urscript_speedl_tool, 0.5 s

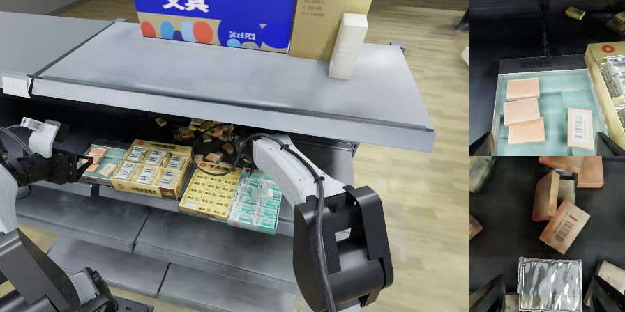R 59 521 495, 11 79 60, 98 -1 -17, 63. L -393 461 439, 23 54 81, 96 0 -27, 69. Camera 557, 0 72 69, 100 0 0

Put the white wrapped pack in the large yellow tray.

speedl(in_tool([-0.007, -0.002, 0.016, 0.03, -0.09, -0.02]), a=5) # right
rq_move(93) # right
speedl(in_tool([0.000, 0.000, 0.000, 0.00, 0.00, 0.00]), a=5) # left
rq_move(72) # left
